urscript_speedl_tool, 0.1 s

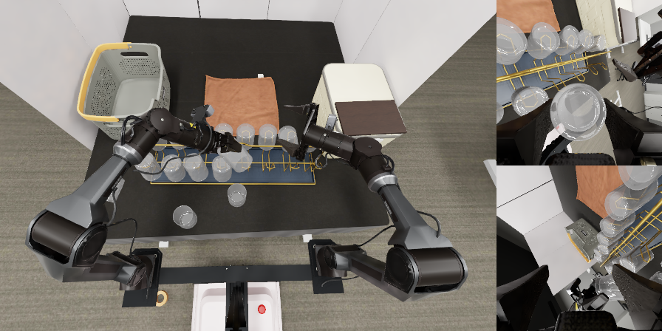R 131 538 365, -75 34 57, -8 81 -59, 97. L -30 572 304, 70 71 11, 71 -66 -26, 65. Camera 850, 4 92 40, 100 -4 0

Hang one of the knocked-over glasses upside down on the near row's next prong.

speedl(in_tool([0.000, 0.000, 0.000, 0.00, 0.00, 0.00]), a=5) # right
rq_move(6) # right
speedl(in_tool([-0.009, 0.018, 0.041, 0.30, -0.07, 0.62]), a=5) # left
rq_move(117) # left
